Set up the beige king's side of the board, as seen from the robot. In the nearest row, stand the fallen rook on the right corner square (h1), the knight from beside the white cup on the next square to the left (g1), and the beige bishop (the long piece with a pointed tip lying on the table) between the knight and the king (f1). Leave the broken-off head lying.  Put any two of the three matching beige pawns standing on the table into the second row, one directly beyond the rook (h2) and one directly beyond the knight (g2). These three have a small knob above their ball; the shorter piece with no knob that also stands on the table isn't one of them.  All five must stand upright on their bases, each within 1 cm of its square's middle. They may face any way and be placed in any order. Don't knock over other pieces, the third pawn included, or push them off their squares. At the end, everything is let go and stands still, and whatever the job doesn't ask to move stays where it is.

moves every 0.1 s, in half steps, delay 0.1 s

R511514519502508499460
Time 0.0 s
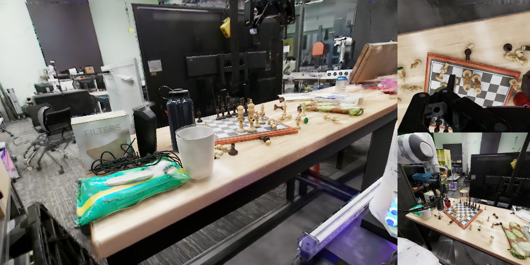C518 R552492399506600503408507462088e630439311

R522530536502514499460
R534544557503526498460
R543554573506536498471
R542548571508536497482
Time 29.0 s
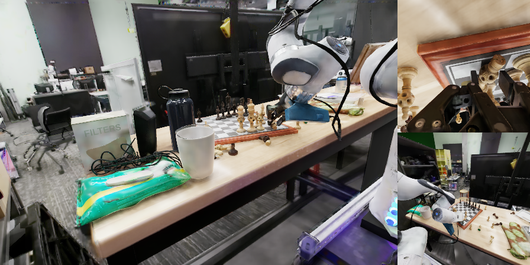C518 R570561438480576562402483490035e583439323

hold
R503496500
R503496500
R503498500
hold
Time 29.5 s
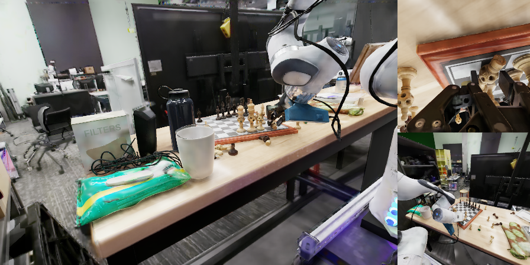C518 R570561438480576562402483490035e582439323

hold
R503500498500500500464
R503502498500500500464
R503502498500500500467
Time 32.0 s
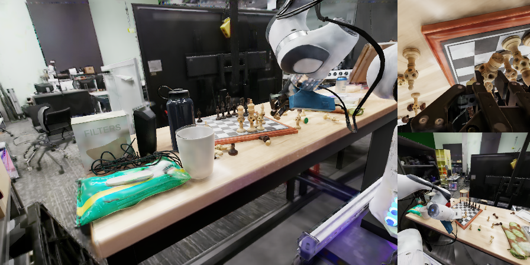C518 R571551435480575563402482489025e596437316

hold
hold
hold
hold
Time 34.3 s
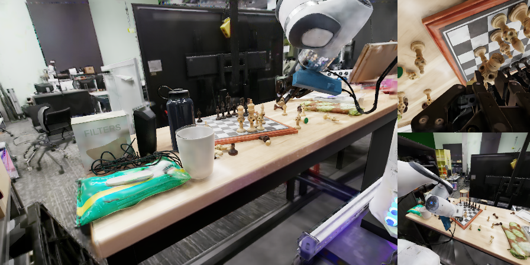C518 R575537433476576560406466505025e629434324

R496442451487518557490
R495444449489516555490
R494450448490514557490e631582452
R494456445490514557490
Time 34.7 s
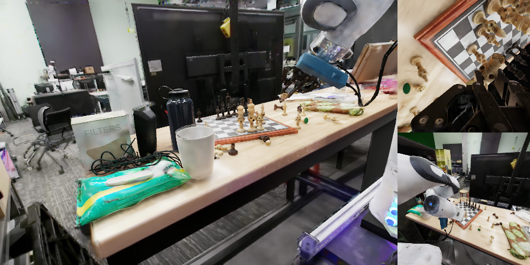C518 R577531429466573559419445521025e647440323

R497464445487512557490
R497468445487510557490
R492472449485508558490
R490476453485508558490
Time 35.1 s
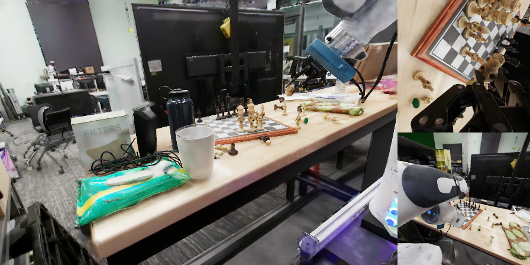C518 R579526425455568558438430534025e660449319

R488482459484506559490
R485486466484506559490
R484490475481506559490
R480494483480504557490
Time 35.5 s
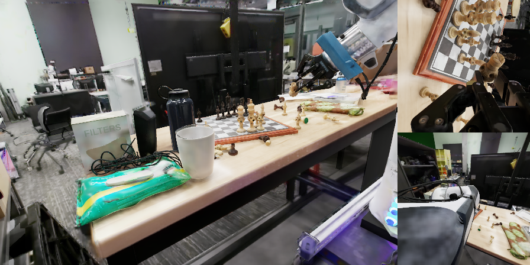C518 R582526423444561556460421546025e672460317

R477498492477504557490
R473500500477504557490
R472500513474506556490
R473500524473506554490
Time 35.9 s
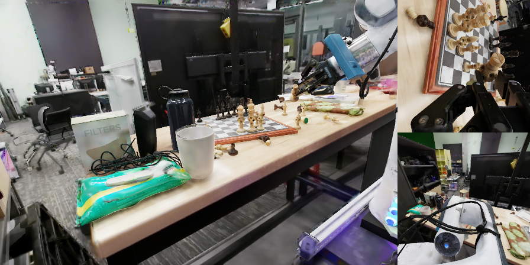C518 R582530423434555551481422559025e681471320

R474504532469508550490
R473508537467508546490
R472512540463510542490
R471516541460514540490
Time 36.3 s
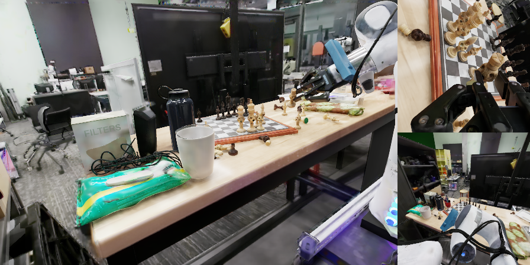C518 R582535427426549546499431572025e687478328

R470520540456516535490
R471524538452518530490e509508587
R472530540451518524490e499490590
R474538539449520518490
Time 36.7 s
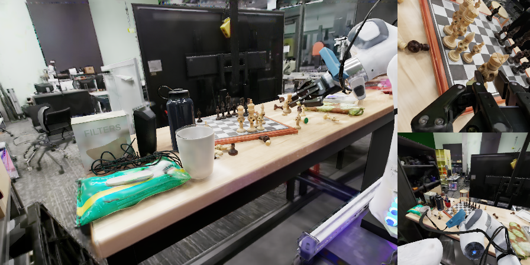C518 R581541432423548541514450585025e689480339

R474544536455516513490
R474542532461514508490
R473534527469514508490
R477518522478512507490e487486549
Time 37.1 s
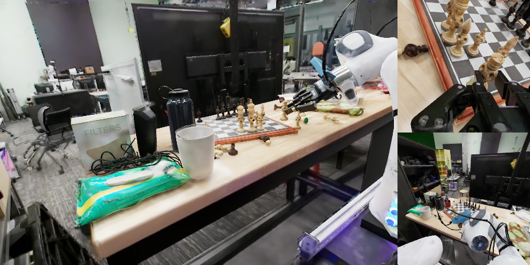C518 R580549436423553536522470593025e688478351

R477512517488510507490e492494533
R479508515493506508490
R478508511498504507490
R478510511498504507490
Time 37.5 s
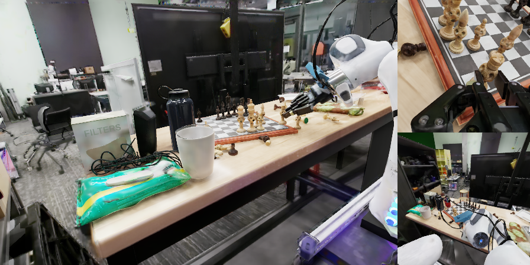C518 R579553437425556534525477594025e687477356

R475510511499504508490
R475508511499504508490
R475506511500504507490
R475500511500502507490
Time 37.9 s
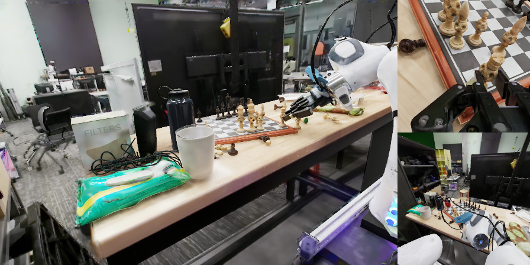C518 R579555438425556534526478594025e687477357

R477498509500502507490
R478498507499502506490
R478498507499502506490
R478498507499502506490
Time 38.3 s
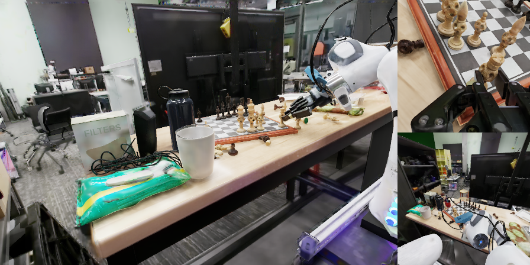C518 R579556438425556534526478594025e687478357

R478498507500502507490
R481498504
R486498501
R490498500
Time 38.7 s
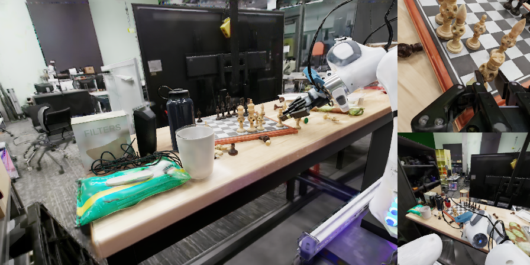C518 R577556439424555534527478594025e687478358

R493498500
R494498499
R494498499
R496498498
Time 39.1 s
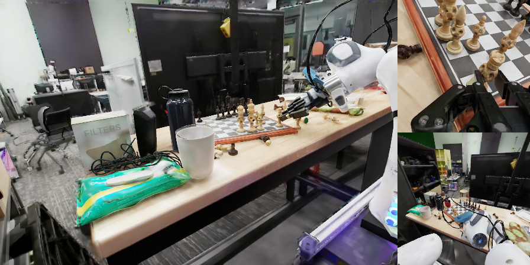C518 R577556439424555535527478594025e687478359

R496498498
R496500498
R496502498
R496502498500500500521
R498502497500500500521
R498502497500500500521
R498498497500500500513
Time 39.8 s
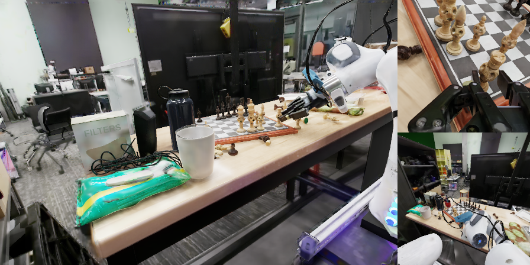C518 R576556439423554535528479594037e687478359

R499494498
R500494500
R500494500
R500494500
R502494499
R502494499
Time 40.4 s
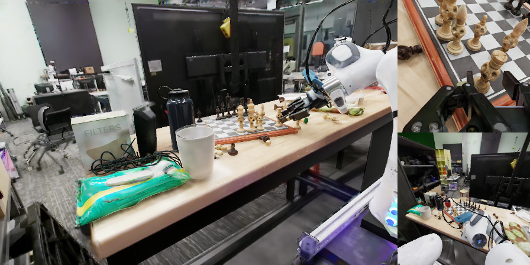C518 R576556439423554534528479594046e687478360

R502496499
R503498498
R517490490
R530480483
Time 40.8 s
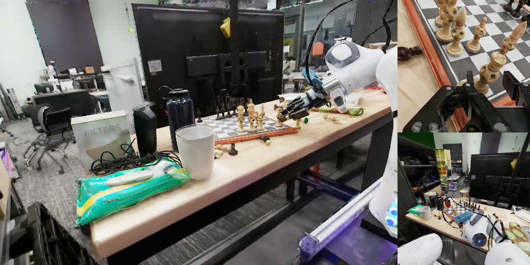C518 R576556439423554535527479594046e687478359

R550470466
R563464454
R566462437500500500500
R562460425503500500500
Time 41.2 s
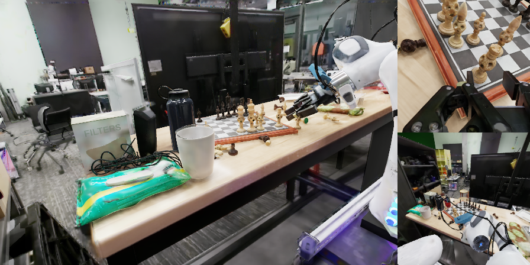C518 R583553436426557535528478594046e688478351

R552462422
R530456416508500494500
R509450411512502489500
R496456426509502489500
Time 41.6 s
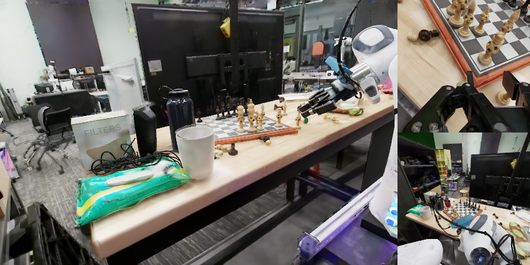C518 R591548426428558538529476593046e688478334

R482462431510502483500
R472468441507506480500
R459468451506508478500
R455472459505510476500e426420450
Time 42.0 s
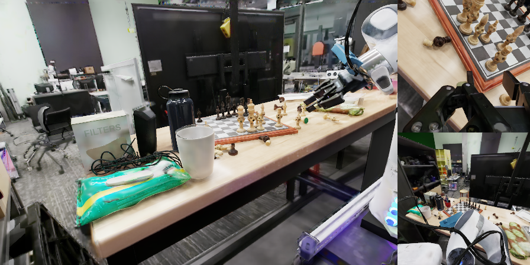C518 R589540416433560543529468590046e681472319

R452478468504510475500e425422466
R448478476505510476500
R441476481506510481500
R441476484506510481500
